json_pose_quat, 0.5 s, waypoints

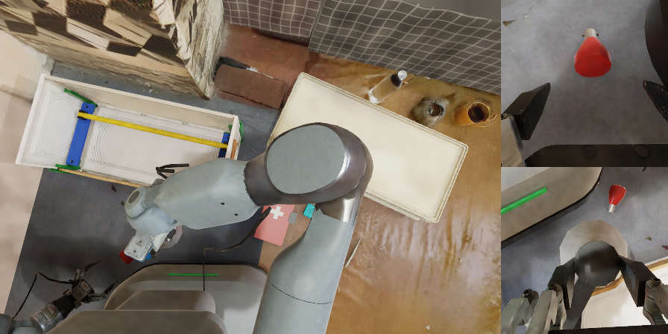R 183 80 318, -28 27 -92, 45 88 13, 46. L 14 341 90, 45 -45 -77, -74 -67 -4, 96. Camera 303 -199 1137, 9 2 -100, 0 -100 -2
{"right": {"position": [0.183, 0.080, 0.318], "rotation": [0.168, -0.217, -0.956, -0.105], "gripper": 0.046}, "left": {"position": [0.014, 0.341, 0.090], "rotation": [0.121, 0.859, -0.386, 0.315], "gripper": 0.096}}

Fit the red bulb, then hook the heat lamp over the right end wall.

{"right": {"gripper": 0.000}, "left": {"position": [0.047, 0.308, 0.034], "rotation": [0.121, 0.864, -0.373, 0.315]}}
